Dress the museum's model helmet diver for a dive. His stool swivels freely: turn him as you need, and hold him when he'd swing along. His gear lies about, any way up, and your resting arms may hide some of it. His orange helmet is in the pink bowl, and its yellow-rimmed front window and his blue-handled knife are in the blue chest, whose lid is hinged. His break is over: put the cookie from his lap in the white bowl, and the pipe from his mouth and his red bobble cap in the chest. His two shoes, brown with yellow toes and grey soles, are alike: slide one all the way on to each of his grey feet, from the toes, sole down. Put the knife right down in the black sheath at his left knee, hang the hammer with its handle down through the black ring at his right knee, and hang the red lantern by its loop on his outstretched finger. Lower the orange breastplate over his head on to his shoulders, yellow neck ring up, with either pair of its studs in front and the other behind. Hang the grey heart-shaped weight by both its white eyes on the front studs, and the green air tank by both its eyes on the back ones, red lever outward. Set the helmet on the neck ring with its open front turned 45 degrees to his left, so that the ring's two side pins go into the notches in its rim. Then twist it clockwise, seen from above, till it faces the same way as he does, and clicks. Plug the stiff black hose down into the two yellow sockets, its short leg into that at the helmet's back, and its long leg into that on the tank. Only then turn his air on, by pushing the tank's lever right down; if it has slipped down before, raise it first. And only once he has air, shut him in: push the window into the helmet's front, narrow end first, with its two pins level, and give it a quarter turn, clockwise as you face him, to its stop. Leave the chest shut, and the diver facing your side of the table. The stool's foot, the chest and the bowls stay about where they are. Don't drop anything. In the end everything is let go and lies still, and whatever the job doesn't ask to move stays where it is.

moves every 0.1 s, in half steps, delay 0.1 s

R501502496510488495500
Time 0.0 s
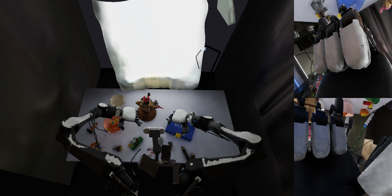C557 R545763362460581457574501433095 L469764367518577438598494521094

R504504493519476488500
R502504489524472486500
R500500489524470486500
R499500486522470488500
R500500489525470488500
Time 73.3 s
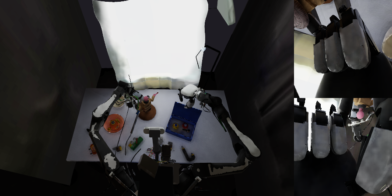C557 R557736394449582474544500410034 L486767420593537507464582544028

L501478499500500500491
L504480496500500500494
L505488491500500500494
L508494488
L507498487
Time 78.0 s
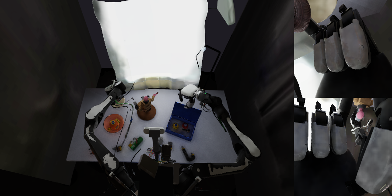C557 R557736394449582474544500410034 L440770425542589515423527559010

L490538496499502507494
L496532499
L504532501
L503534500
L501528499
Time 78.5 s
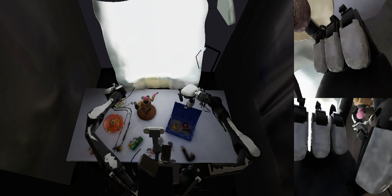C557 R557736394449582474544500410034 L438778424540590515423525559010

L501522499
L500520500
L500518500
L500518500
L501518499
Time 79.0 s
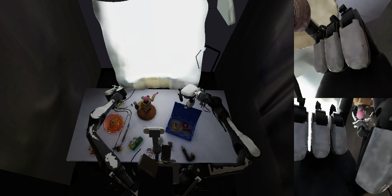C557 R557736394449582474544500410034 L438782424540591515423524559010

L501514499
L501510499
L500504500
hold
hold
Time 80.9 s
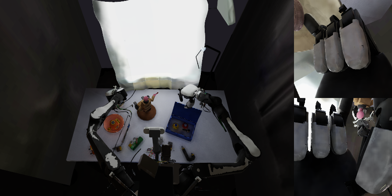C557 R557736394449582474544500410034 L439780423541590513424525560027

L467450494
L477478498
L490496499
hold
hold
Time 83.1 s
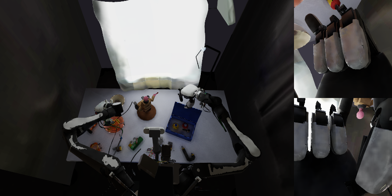C557 R557736394449582474544500410034 L429766386528590535409513538041

L481496447502492504507
L478498447502492504513
L476500440504490504512
L470502421502488507510
L478500447500492506507
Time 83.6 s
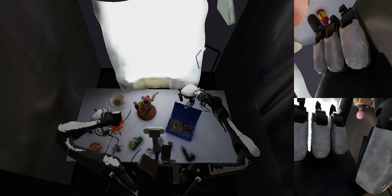C557 R557736394449582474544500410034 L425766372522589541405510530049

L475502447502492504513
L474504443506488503512
L466506422502488504510
L474502449499492504508
L473504450499492504515
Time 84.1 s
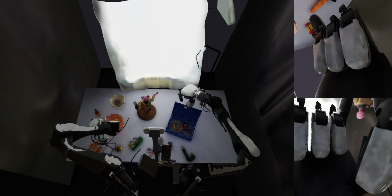C557 R557736394449582474544500410034 L421768359517588544403507523057

L471508446504488504514
L466512425500488506511
L477506449499492504508
L477510451499492504506
L474514449503490503505
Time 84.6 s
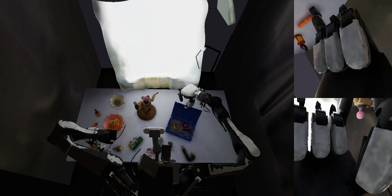C557 R557736394449582474544500410034 L415770347511587548401505514066

L471516437499490504505
L477512451496494504505
L481512461497496503500
L485510469500496503500
L488510472499496504500
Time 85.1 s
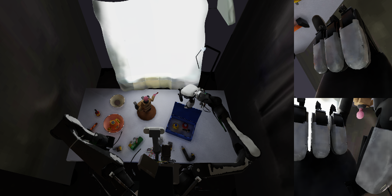C557 R557736394449582474544500410034 L409772337505586550400502506067

L491510478
L492508482499498501500
L492506485
L494506486500498500500
L492506485499496501500
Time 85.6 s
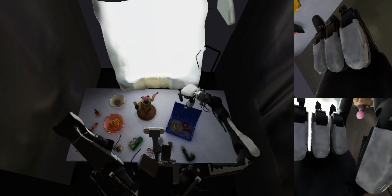C557 R557736394449582474544500410035 L407774333502586550400500504067

L492506485
L495504490
L498502496
L500500500
hold
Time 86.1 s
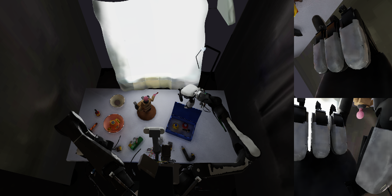C557 R557736394449582474544500410035 L406775330501587550400500502067

hold
L499512510
L499524516
L501530520
L502526515
L502520513
L500516508
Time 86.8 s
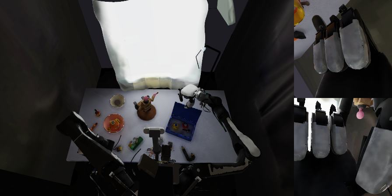C557 R557736394449582474544500410035 L406780333501587550400500502067

L500514508
L500514508
L499514510
L499514510
L500510506
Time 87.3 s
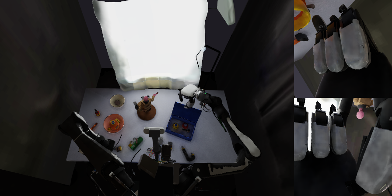C557 R557736394449582474544500410035 L406783335501587550400500503067

L502504504
L501502501501498501460
L499500501501498501460
L499500501501500501460
L500502503501500499460
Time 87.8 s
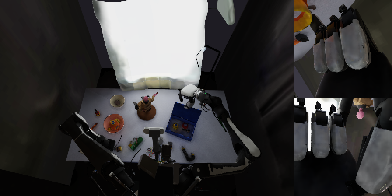C557 R557736394449582474544500410035 L406784335500587550400499502047

L500502500501500499460
L500500500500500500460
hold
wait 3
L500480500
L500460500
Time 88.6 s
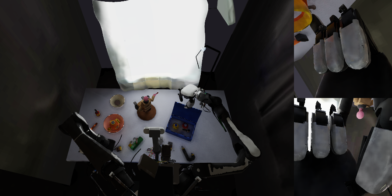C557 R557736394449582474544500410035 L406784335501587550400500502047

L500430500
L490406505
L508416527506508500490
L525436547508518497490
L532456548510520495490
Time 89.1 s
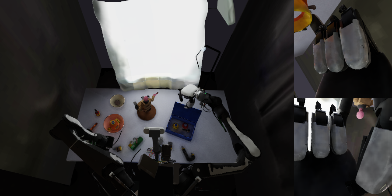C557 R557736394449582474544500410035 L409770337505588548400502508047

L534462545507522495490
L539460547506526497490
L534462548508522497490
L536462547508522497490
L540462548507526498490
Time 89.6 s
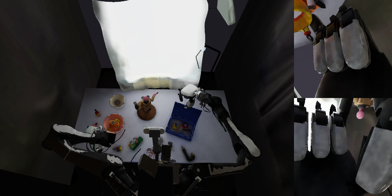C557 R557736394449582474544500410035 L420762349521586546405506531047

L540464545507524498490
L543466545508524497490
L547466546508526497490
L546468542508524497490
L548470542506522497490
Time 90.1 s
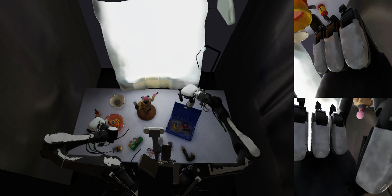C557 R557736394449582474544500410035 L429755359532584544414506551047

L551470545506524497490
L559468551507526495490
L557466550506524497490
L557464550506522497490
L557464550506520497490
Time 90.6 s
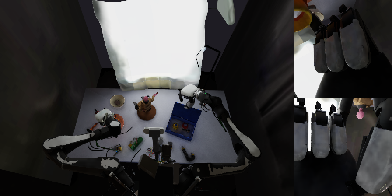C557 R557736394449582474544500410035 L442747370541583537428505570047

L540476534504512496490
L541474532503512497490
L545468534503516500490
L554460545504518498490
L542474531503512497490
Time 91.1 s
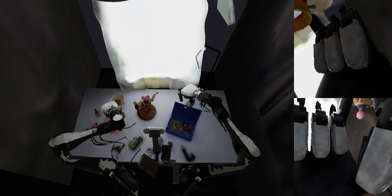C557 R557736394449582474544500410035 L452740378546583532439504579047

L554462539503516497490
L566448550501524501490
L576444559506524500490
L576454551504522498490
L567460543501522501490
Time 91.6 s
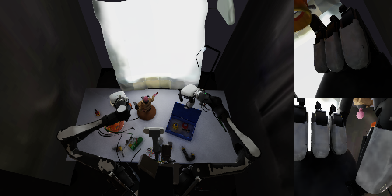C557 R557736394449582474544500410035 L463731388550583526451502587047

L544472527500514500490
L546478529501514501490
L552482538502516504490
L563478544502520504490
L549484529501516501490
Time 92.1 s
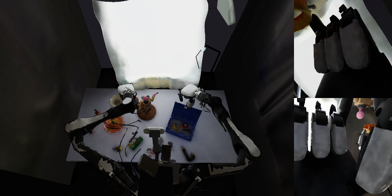C557 R557736394449582474544500410035 L474726397550584519464501593047

L551490528500514500490
L551498531500514503490
L549498532500514503490
L549500524500514503490
L535500516500510503490
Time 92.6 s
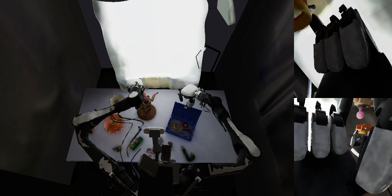C557 R557736394449582474544500410035 L487724405551585512477500597047

L525506512499506501490
L519510509499504501490
L516512506499504501490
L514510505
L513508507501504501490
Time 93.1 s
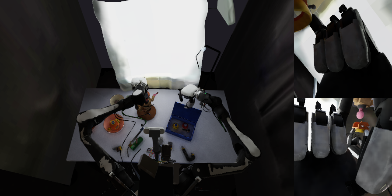C557 R557736394449582474544500410035 L491726407550586509481501598047

L512508508
L512508505499504501490
L510506504
L506504503
hold
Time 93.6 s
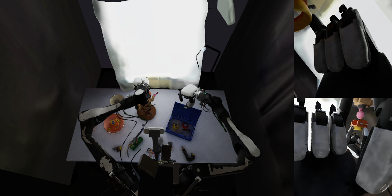C557 R557736394449582474544500410035 L494728409550586508483501599047

hold
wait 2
L500506500501500501490
L500510500
L500514500
L500516500
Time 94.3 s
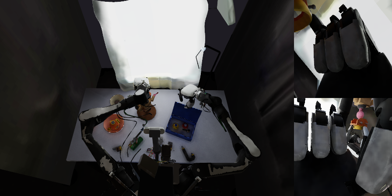C557 R557736394449582474544500410035 L494729409549587508483500599047

L500512500
L501512499
L500514500
L500512500
L499512499
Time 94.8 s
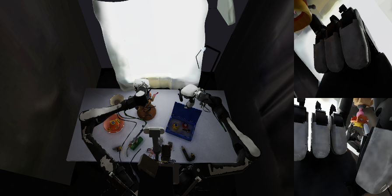C557 R557736394449582474544500410035 L494733409549587508483500599047

L500514500
L500512500
L499512499
L499514499
L500512500
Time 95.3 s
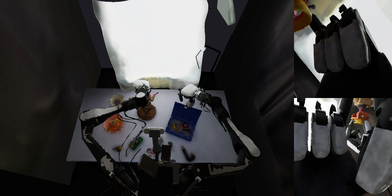C557 R557736394449582474544500410035 L494736409549587508483500599047

L500512500
L500514500
L500512500
L499512499
L500512500
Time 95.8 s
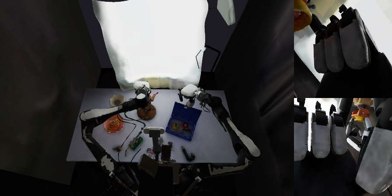C557 R557736394449582474544500410035 L494739409549587508483500599047

L500512500
L500512500
L499514501
L499512501
L500512500
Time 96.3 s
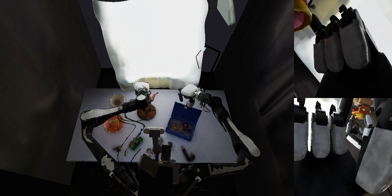C557 R557736394449582474544500410035 L494742409549587508484500599047

L500514500
L500512500
L500512500
L499512501
L500512500
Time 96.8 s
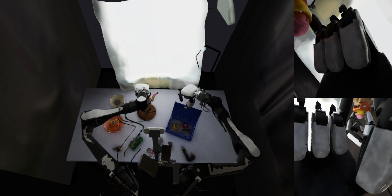C557 R557736394449582474544500410035 L494745409549587508484500599047

L500514500
L500514500
L500512500
L499512501
L499514501
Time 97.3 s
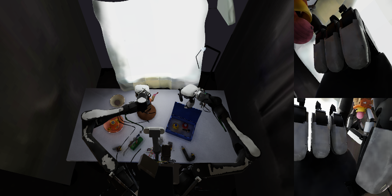C557 R557736394449582474544500410035 L494748409549587508484500599047

L499512501
L499508499
hold
hold
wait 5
L497502500500500503526
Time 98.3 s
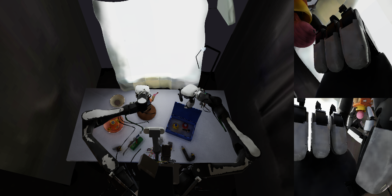C557 R557736394449582474544500410035 L494749409550586508484499599047

L497502500500500503526
L499502499500500500522
L501498501501500499513
L501496501500502500508
L501496501500500500506
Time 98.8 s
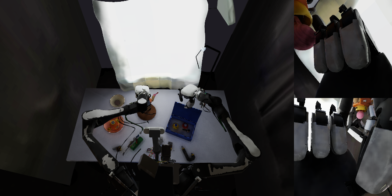C557 R557736394449582474544500410035 L494750409548587509484499599061

L503498500501500499505
L501498501501500499505
L500498500500500500505
L493488499500500500505
L489476498
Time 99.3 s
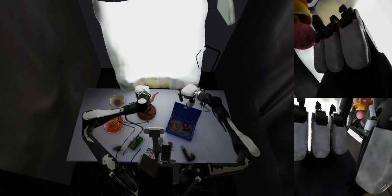C557 R557736394449582474544500410035 L494749409549587509484499599062

L476452497
L460436496
L469454498
L483482501
L494502497
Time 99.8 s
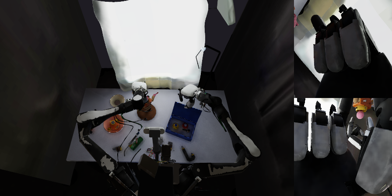C557 R557736394449582474544500410035 L488739409549587509484498599063

L500502497
hold
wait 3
L504494498507514501500
L508486500516528504500
L513480495520536505500
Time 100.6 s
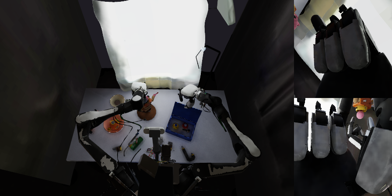C557 R557736394449582474544500410035 L491739408549587508494495600063

L507480493521534506500
L507484487520534505500
L511486483519534506500
L510490477517534508500
L513494474516536509500
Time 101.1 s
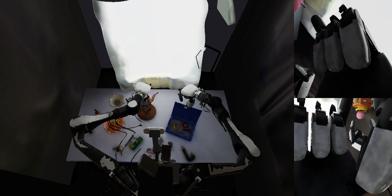C557 R557736394449582474544500410035 L494735405548588508521480596063

L514504470515536511500
L516510465513536512500
L514518461510538512500
L517524458508538512500
L511530459505538515496
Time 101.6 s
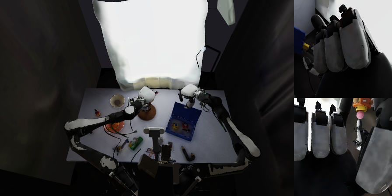C557 R557736394449582474544500410035 L499737397541591503552474581063

L508534456505538515500
L507536454502538515500
L501540455501538517500
L497538456498536514500
L491538459499536516500
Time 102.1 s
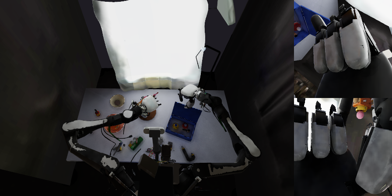C557 R557736394449582474544500410035 L502746386529596493578481559063

L487534464499536516500
L485534467498538514500
L479530470499538513500
L473528473499538513500
L473528470496536510500
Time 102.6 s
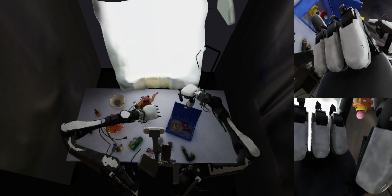C557 R557736394449582474544500410035 L499754375512598485596492527063

L472528474499538510500
L471526473500538508495
L471526473502538507495
L471530470500538506500
L470534467499538507500
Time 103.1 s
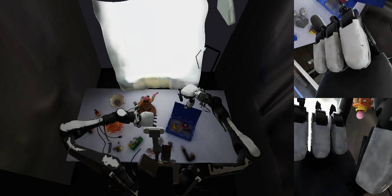C557 R557736394449582474544500410035 L494760368501599485600498496060

L469536463499538507500
L469538463500538506500
L469542457499540504500
L468544455499540504500
L471542454497536503500
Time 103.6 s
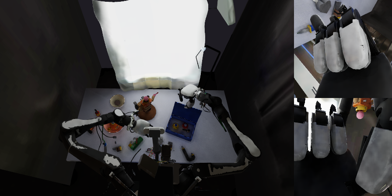C557 R557736394449582474544500410035 L486770358492599488592503460059

L476534459496530502500
L480528465496526502500
L488516481497516500500
L489514485499510499500
L489514485499510499500
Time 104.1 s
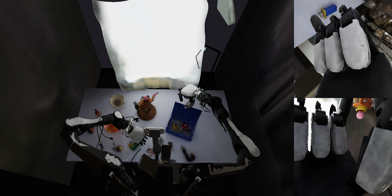C557 R557736394449582474544500410035 L482775351489599488583502444059

L488516483497510500500
L492512488497510500500
L493510490497508500500
L494510492500508500500
L493510490500506500500
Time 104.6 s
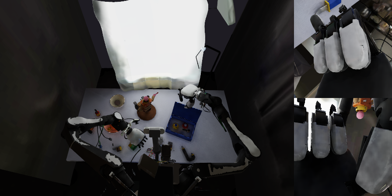C557 R557736394449582474544500410035 L480778348489599487579500438059

L493510490500506500500
L494508495
L499504499
hold
hold
